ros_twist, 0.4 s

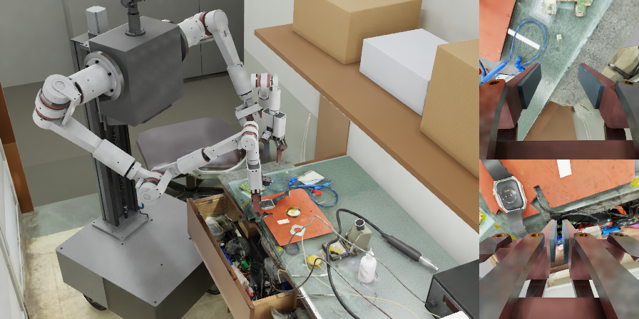R 507 -30 76, 4 7 -100, 62 -79 -3, 7. L 408 238 93, 0 1 -100, -99 10 0, 48. Camera 1298 -1298 1292, -46 68 -56, 83 56 0

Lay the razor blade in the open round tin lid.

right_twist: {linear: {x: -0.038, y: -0.397, z: 0.058}, angular: {x: -0.03, y: -0.02, z: -0.81}}
right_gripper: {position: 0.007}
left_twist: {linear: {x: 0.000, y: 0.000, z: 0.000}, angular: {x: 0.00, y: 0.00, z: 0.00}}
left_gripper: {position: 0.049}
